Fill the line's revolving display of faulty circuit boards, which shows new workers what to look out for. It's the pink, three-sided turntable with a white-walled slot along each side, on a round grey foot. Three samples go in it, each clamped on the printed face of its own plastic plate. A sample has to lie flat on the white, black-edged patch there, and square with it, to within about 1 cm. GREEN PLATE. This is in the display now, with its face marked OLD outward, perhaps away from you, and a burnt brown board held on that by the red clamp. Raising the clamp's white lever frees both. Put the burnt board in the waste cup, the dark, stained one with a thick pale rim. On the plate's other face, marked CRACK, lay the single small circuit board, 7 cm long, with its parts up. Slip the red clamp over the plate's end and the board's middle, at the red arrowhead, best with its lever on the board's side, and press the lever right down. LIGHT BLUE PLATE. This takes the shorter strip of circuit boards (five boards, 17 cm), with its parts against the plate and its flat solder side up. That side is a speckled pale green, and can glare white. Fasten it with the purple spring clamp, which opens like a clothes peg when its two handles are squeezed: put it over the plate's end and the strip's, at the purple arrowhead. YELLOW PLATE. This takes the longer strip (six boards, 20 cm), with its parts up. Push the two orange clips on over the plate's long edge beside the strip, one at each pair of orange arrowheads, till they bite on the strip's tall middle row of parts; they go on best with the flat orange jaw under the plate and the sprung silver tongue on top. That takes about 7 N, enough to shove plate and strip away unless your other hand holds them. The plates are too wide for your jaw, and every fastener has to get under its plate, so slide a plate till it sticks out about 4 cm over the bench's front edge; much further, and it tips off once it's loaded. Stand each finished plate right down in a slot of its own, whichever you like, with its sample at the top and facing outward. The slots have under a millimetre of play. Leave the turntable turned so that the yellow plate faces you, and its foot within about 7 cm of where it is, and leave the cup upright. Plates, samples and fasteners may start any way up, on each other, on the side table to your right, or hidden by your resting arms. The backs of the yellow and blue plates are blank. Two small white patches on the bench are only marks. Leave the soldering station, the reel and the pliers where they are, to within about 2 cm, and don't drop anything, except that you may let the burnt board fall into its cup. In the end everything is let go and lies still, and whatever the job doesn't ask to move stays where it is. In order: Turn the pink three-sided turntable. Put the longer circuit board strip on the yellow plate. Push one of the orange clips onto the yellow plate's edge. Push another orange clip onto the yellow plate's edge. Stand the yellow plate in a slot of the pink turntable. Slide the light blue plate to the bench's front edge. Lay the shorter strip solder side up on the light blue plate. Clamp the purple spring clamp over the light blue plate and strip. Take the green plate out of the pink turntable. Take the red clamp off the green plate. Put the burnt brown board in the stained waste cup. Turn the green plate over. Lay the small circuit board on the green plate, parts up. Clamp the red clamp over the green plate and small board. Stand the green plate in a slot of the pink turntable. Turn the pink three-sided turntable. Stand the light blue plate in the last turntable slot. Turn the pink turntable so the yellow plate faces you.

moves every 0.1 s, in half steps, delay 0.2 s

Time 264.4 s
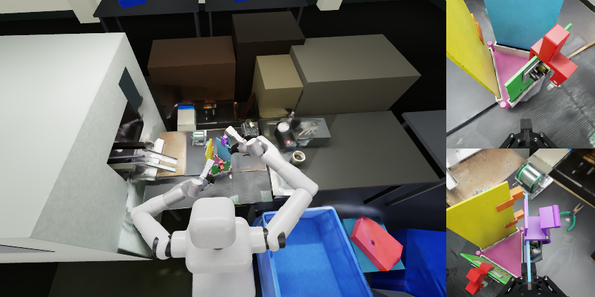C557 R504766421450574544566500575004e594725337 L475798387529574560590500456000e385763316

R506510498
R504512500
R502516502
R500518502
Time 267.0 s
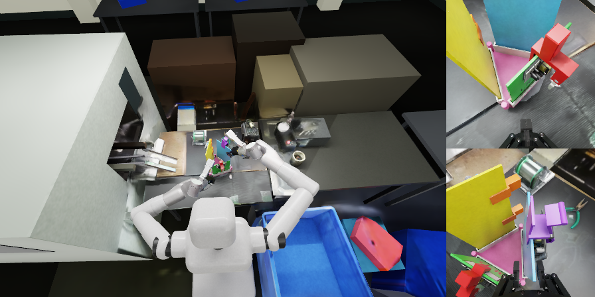C557 R504774421449574545567501575029e594724337 L475798387529574560590500456000e385763316

hold
hold
hold
hold
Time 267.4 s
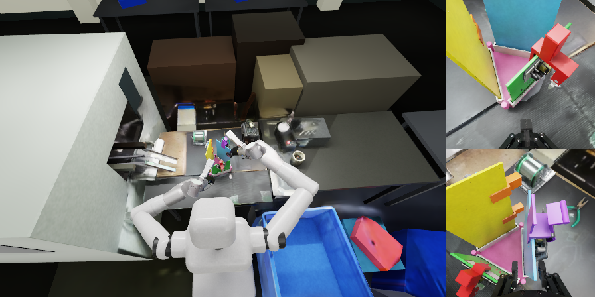C557 R504774421450574544567501574030e595723336 L475798387529574560590500456000e384763314

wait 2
R515482489 L475520520508496495500
R527462478 L449540543515492489500
R538448472 L427560550515488489500
R540448470 L427560550517488489500
R556468465502500502540 L440564554521496491500
R570484462502500502540 L454568559525502492500
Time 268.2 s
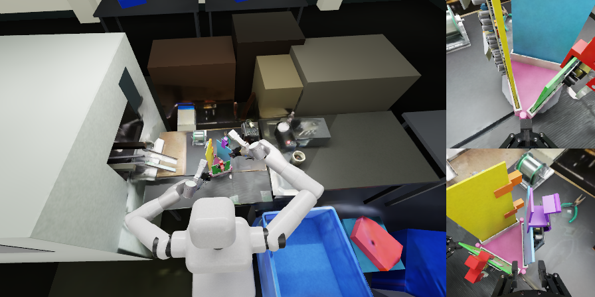C557 R510767415450575543567501575030e600721331 L465805398533562572592497461000e379763307

R583496461502502500530 L477566555524506494500
R583498459502502500510 L495564548522510495500
R583498457 L506540524512508497500
R583498459 L500522506
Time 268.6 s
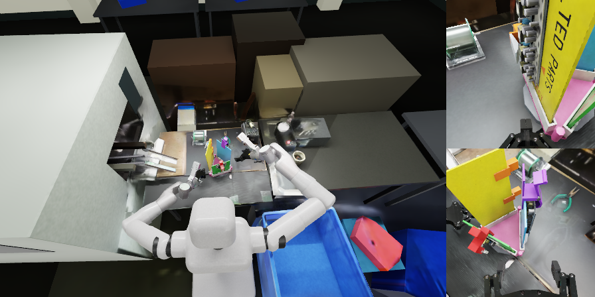C557 R523765407449574544566501575069e609720319 L460816410540544580590499456000e378765304

R552500475 L502504500
R520500493 L504502498
L504502498
hold
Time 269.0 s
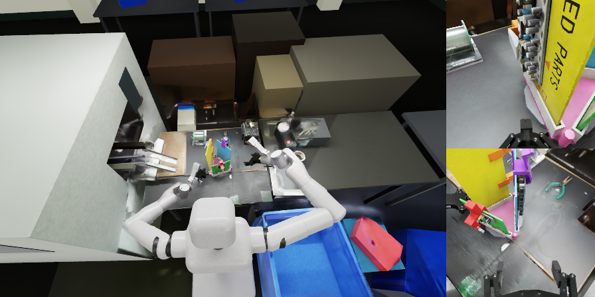C557 R534765402450574544567501574069e614720309 L460818411540543581589500455000e379766304

hold
hold
hold
hold
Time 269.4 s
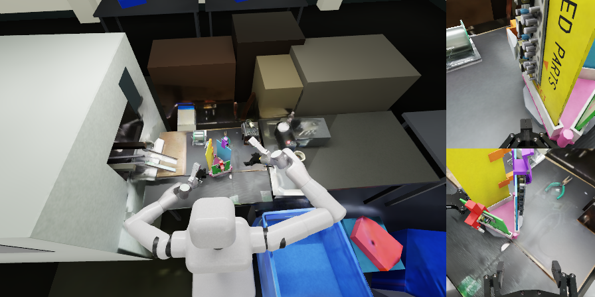C557 R534765402450574544567501575069e614720309 L460818411541543580589500455000e380767304

L508506499
L518510497
L527510492
L529508492
L530506476498498500500
L528502462
